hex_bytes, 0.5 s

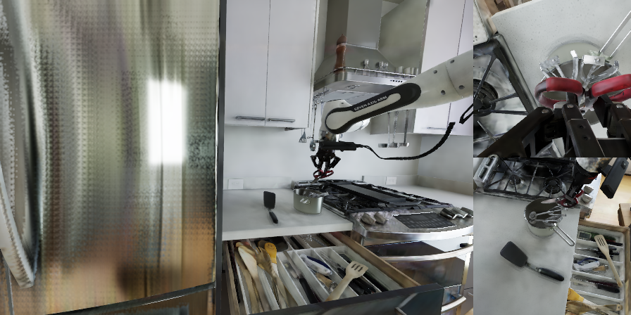R 439 136 798, 3 97 23, -99 0 14, 22. Camera 380, 0 9 100, 100 -3 0

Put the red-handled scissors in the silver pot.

7318778458227F382EFFD
